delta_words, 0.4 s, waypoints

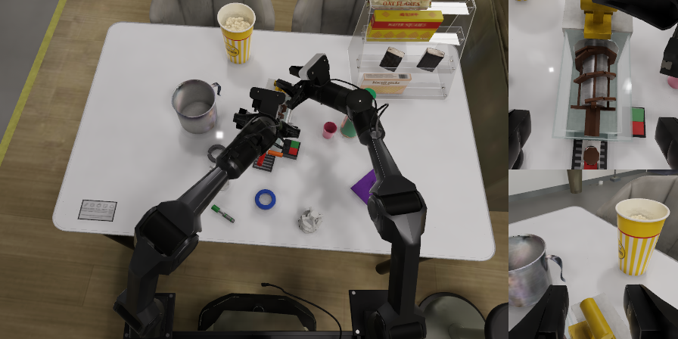R 96 757 575, -73 30 61, 64 0 77, 38. L 47 779 453, 17 77 62, 96 1 -27, 89. Camera 978, 1 92 38, 100 -1 0

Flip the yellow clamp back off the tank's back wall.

R right 1 down 23 away 2 tipaway 0 open 1 L right 0 tipaway 0 open 1
